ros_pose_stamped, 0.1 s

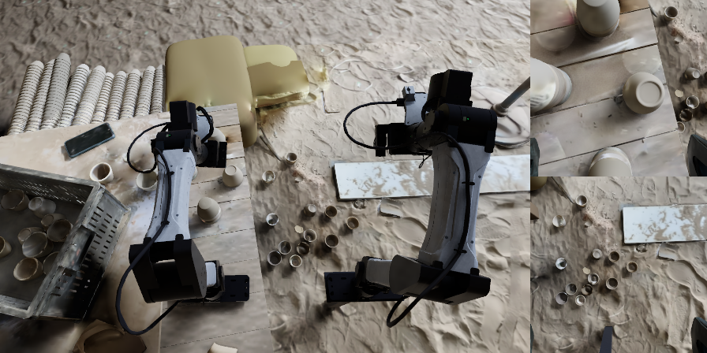R 274 -253 307, 47 0 -88, 0 -100 0, 98. L 325 223 188, 45 -3 -89, -7 -100 0, 94. Camera -115 50 892, 47 1 -88, -1 -100 -2
right_pose: {position: {x: 0.2737, y: -0.2526, z: 0.3068}, orientation: {x: 0.970, y: 0.001, z: 0.243, w: 0.001}}
right_gripper: {position: 0.0982}
left_pose: {position: {x: 0.3245, y: 0.2233, z: 0.1878}, orientation: {x: 0.972, y: -0.034, z: 0.231, w: 0.009}}
left_gripper: {position: 0.0935}

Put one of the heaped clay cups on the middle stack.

left_pose: {position: {x: 0.3412, y: 0.2100, z: 0.1505}, orientation: {x: 0.967, y: -0.035, z: 0.253, w: 0.008}}
left_gripper: {position: 0.0936}
